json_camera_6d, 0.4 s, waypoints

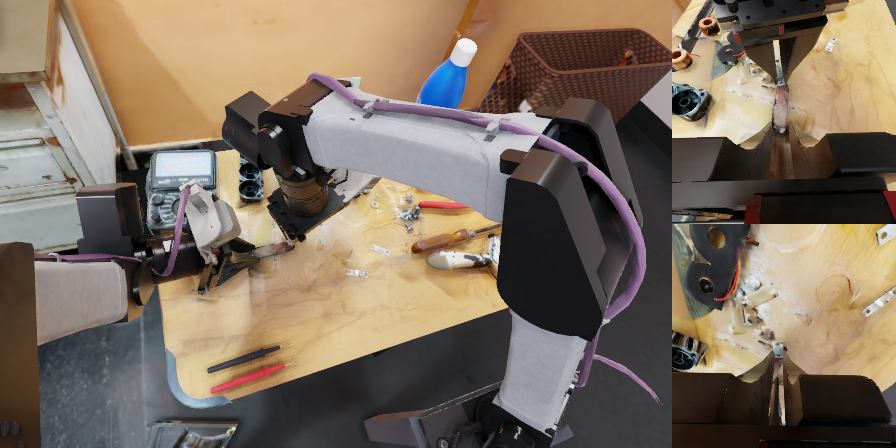R -63 17 584, 3 35 94, 61 74 -29, 9. L -128 44 568, 82 -16 55, 41 83 -37, 19. Camera 554, 16 -46 -87
{"right": {"position": [-0.063, 0.017, 0.584], "rotation": [0.794, -0.579, 0.186, 0.607, 0.738, -0.295], "gripper": 0.009}, "left": {"position": [-0.128, 0.044, 0.568], "rotation": [0.399, -0.528, -0.750, 0.413, 0.833, -0.368], "gripper": 0.019}}

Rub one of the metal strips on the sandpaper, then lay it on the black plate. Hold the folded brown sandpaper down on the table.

{"right": {"position": [-0.097, 0.026, 0.568], "rotation": [0.788, -0.567, 0.239, 0.615, 0.735, -0.285], "gripper": 0.000}, "left": {"position": [-0.128, 0.045, 0.571], "rotation": [0.406, -0.537, -0.740, 0.417, 0.829, -0.373], "gripper": 0.007}}
